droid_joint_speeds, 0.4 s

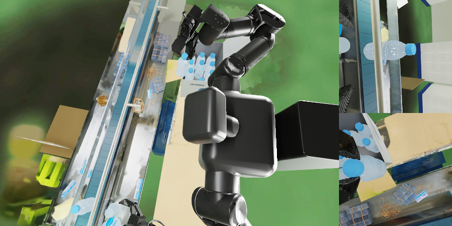R joints 73 -49 -92 -159 5 49 104, 166 -435 456, 5 -3 -100, 92 -38 6, 32. L joints 42 31 38 -146 49 45 2, 391 353 341, 87 -11 -49, -13 -99 -1, 95. Camera 161 167 1242, 5 -33 -94, -99 -14 0

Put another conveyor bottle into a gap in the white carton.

[0.29, 0.52, -0.20, 0.17, -0.19, 0.03, -0.11, 1.00, -0.70, 0.10, -0.52, 0.42, -0.08, -0.05, 0.30, 0.00]
